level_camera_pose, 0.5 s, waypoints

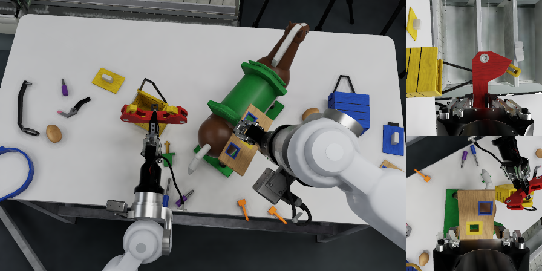R 93 788 285, -24 89 40, -79 -42 45, 64. L -117 896 385, 4 -9 100, 3 -100 -9, 26. Camera 1081, 0 94 35, 100 0 0
R523697321476589540421458545064 L471724346504491600503400491026

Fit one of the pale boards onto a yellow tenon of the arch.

R476696337457582537414450511023 L471724346504491600502400491000
